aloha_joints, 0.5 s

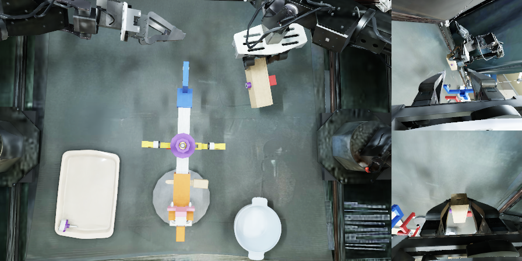R joints -40 6 18 7 67 37, 201 -178 101, -10 4 -99, 20 -98 -6, 40. L joints 44 9 28 72 -46 -121, 225 13 191, -1 -96 -27, -34 -25 91, 56. Camera -3 -2 699, 7 -5 -100, 0 -100 5
[0.772, 0.150, 0.493, 1.260, -0.796, -2.120, 0.81, -0.696, 0.096, 0.318, 0.122, 1.176, 0.646, 0.59]

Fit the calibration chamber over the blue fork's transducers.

[0.772, 0.150, 0.493, 1.260, -0.796, -2.120, 0.82, -0.655, 0.200, -0.038, 0.096, 1.222, 0.848, 0.00]
